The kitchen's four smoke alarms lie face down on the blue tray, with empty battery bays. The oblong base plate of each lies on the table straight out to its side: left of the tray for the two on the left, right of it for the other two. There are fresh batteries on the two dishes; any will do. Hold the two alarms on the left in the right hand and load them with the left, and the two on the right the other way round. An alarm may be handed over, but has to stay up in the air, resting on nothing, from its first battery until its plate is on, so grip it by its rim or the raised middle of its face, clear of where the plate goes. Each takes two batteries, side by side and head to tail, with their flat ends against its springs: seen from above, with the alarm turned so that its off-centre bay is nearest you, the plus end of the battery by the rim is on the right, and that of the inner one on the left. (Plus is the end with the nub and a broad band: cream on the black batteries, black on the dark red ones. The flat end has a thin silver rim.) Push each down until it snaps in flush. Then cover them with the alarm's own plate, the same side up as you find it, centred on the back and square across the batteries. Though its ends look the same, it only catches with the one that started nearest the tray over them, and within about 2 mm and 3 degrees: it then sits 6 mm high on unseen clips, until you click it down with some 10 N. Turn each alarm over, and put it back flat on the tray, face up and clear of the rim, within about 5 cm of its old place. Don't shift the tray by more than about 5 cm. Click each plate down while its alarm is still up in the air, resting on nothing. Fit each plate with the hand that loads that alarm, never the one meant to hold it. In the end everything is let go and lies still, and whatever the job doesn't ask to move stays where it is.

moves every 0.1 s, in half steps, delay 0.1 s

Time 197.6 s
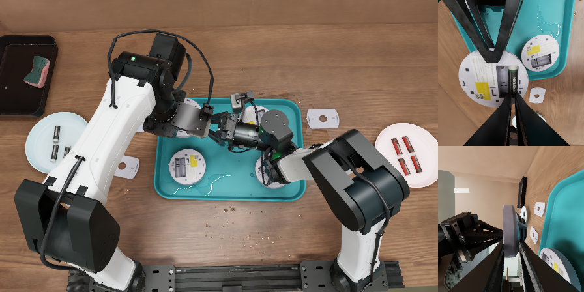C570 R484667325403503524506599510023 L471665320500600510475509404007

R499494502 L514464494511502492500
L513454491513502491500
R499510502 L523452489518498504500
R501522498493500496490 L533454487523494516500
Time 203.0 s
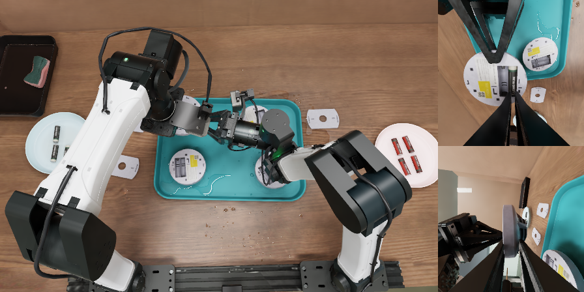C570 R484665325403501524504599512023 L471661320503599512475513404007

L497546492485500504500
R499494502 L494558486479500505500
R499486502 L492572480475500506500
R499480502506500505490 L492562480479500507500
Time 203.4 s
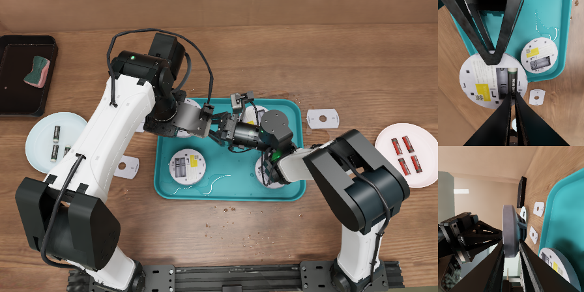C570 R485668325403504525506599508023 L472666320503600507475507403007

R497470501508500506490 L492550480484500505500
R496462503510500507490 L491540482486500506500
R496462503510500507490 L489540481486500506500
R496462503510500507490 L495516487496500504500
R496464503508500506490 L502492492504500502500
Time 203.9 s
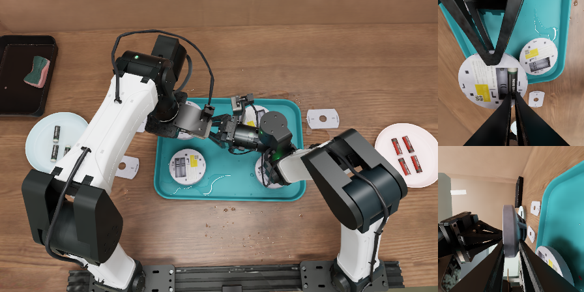C570 R485670324403506525508599507023 L472668320503600504475505403007

R496466503508500506490 L504470497512500499500
R498472504504500504490 L504458500516500499500
R498480504 L504448497519500498500
R498492504 L503440495520500496500
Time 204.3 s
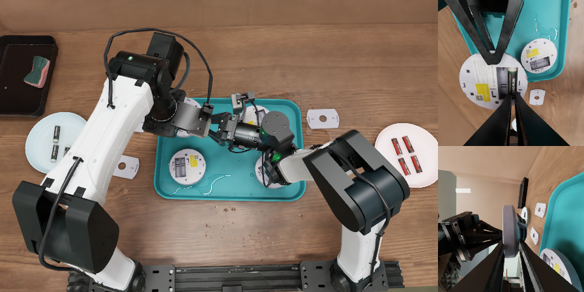C570 R485666324403501525504599512023 L472663320504599510475511404007

R498506504 L512442493524496510500
R501520503495500497490 L522444491530494521500
R503534499492500494490 L519458494523492520500
R504540497490500493490 L503468495517492515500
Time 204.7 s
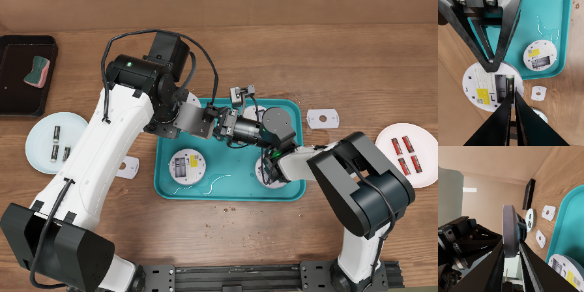C570 R484660325403497525501599516023 L474657318501598519473519405007

R504540497490500493490 L491478500512490508500
R504536497492500494490 L493478501511492505500
R504536497492500494490 L496478500510494503500
R504534497494500495490 L496480500510496503500
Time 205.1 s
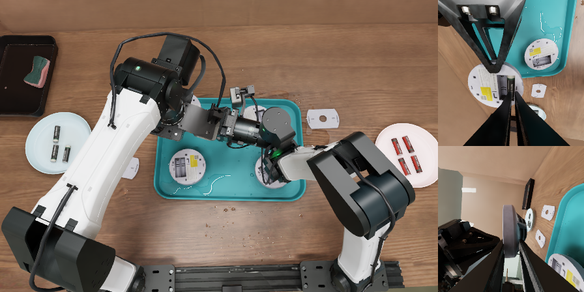C570 R484661325403498525501599514023 L474656318496597522475520405007

R504530497494500495490 L498482499508498502500
R504522497 L499488497
R503510499 L503496499
L503500499
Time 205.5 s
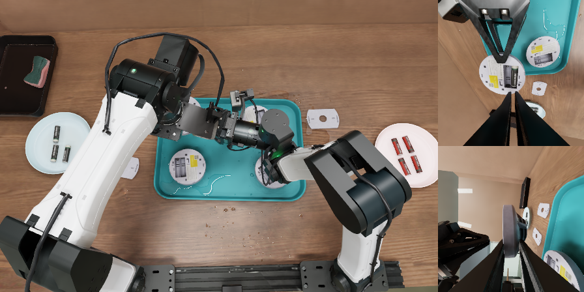C570 R484664325403501524503599511023 L474653318495597525476523406007

hold
hold
hold
L490510506495502493500
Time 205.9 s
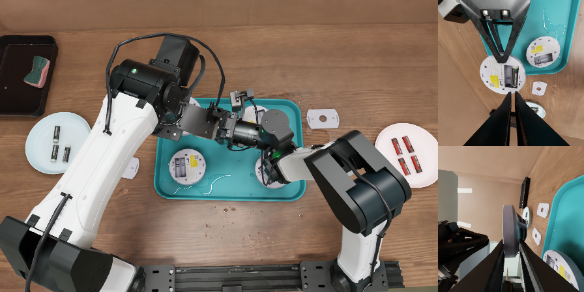C570 R484665325403501524504599512023 L474653318494597525476523406007

L479520512489504486500
L483524512488506488500
L491528509489506490500
L504526504490508493500
L504526504491506496500
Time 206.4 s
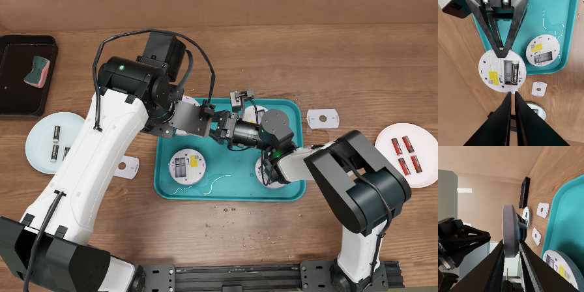C570 R484665325403501524504599512023 L471653319499597523477522405007

L502524505493504496500
L499524506492502498500
L499524506492502498500
L499524506492502498500
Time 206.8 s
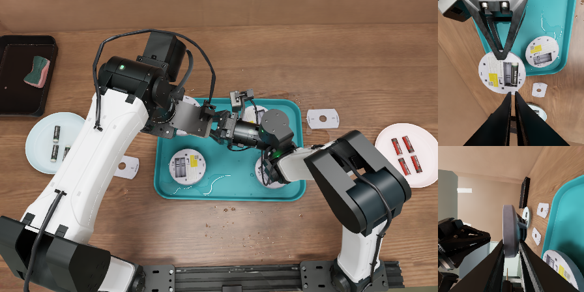C570 R484665325403501524504599512023 L472654319500597522476522405007

L499518506
L500508504
hold
hold
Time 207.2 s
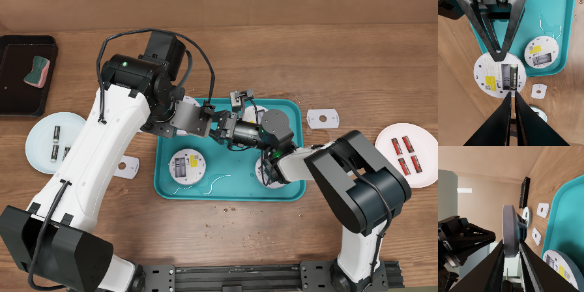C570 R484665325403501524504599512023 L472657319500598519475519405007

hold
hold
L499508502496502489500
L499516502490502479500
L502524501486504484500
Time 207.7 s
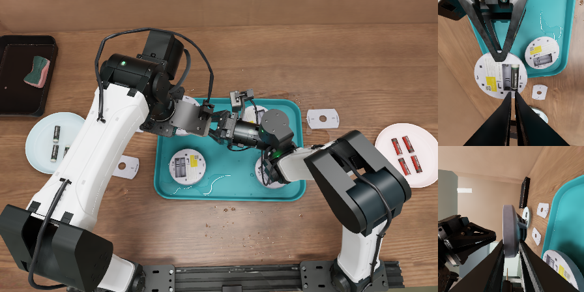C570 R484665325403501524504599512023 L471657320503598519476519405007

L508530497485504490500
L510530494487504496500
L505528494487502498500
L501534489486502502500
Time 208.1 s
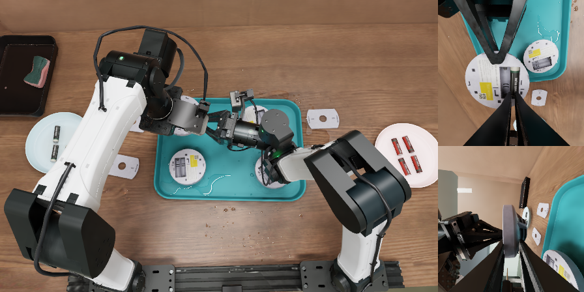C570 R484665325403501524504599512023 L471661320508599512476514404007

L497544487483502503500
R500492500 L495560482478500505500
R499484502 L493576474472500506500
R497478501506500505490 L491564473475500506500
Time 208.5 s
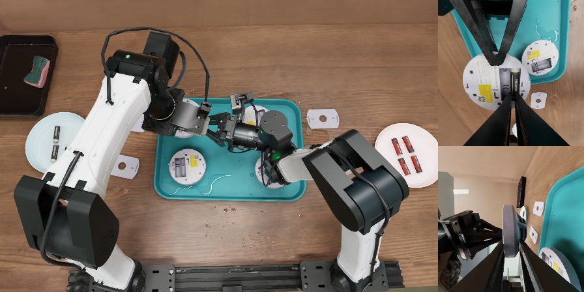C570 R484668324403504524506599508023 L472666321508599507475509404007

R496468503510500507490 L490552475479500505500
R496458504512500508490 L489542477484500505500
R497458505512500508490 L489540477483500507500
R497460505510500507490 L494512481493500505500
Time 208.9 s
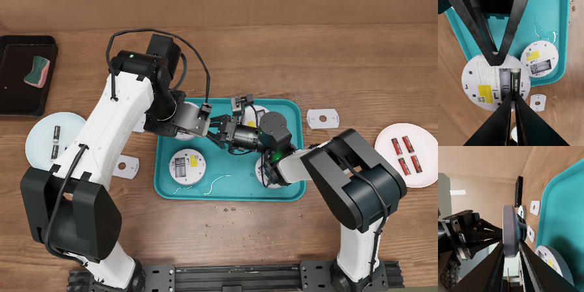C570 R485671324403506525508600506023 L472669320509600503475505403007

R497462505510500507490 L499486488504500502500
R496462503510500507490 L501464494513500502500
R496470503506500505490 L500452496515500501500
R498484504 L499448493517500502500
R498496504 L499442493520500501500
